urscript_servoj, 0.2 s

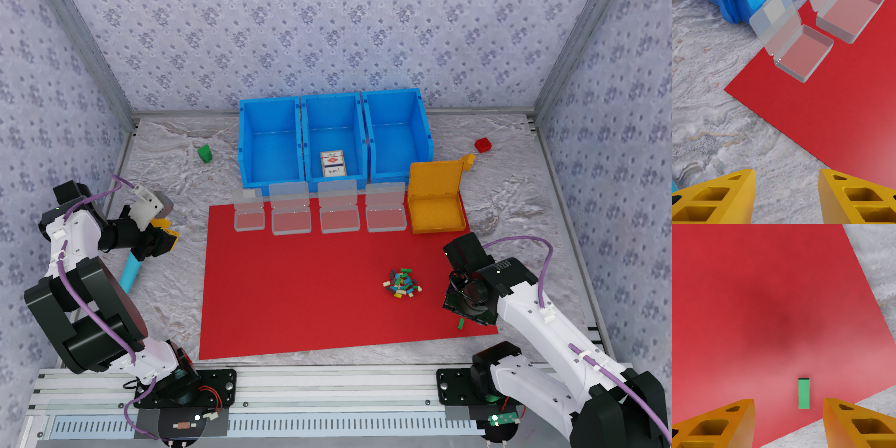R joints 22 53 33 -61 8 46, 148 -268 62, 20 -7 -98, -40 -91 -2, 35. L joints 30 85 59 -54 44 76, 297 352 130, 46 -53 -71, -75 -66 1, 33. Camera -169 -5 950, 50 0 -86, -1 -100 -1
servoj([0.3839, 0.9235, 0.5822, -1.0623, 0.1391, 0.7979]) # right
rq_move(161) # right
servoj([0.5261, 1.4874, 1.0362, -0.9478, 0.7745, 1.3305]) # left
rq_move(165) # left

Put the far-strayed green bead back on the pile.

servoj([0.3625, 0.9125, 0.5733, -1.1252, 0.0953, 0.7989]) # right
rq_move(158) # right
rq_move(166) # left
